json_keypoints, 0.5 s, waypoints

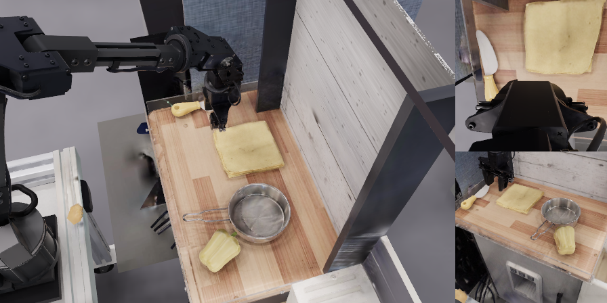R 328 152 79, -3 16 -99, -1 -99 -16, 35. Camera 222 -333 673, 15 56 -82, 97 -26 0
{"arm": {"points": [332.1, 132.5, 197.6, 328.3, 179.1, 83.7, 327.9, 124.5, 74.8]}}

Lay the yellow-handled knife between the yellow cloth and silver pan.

{"arm": {"points": [279.0, 197.0, 156.4, 280.2, 255.4, 48.0, 281.1, 202.0, 33.3]}}
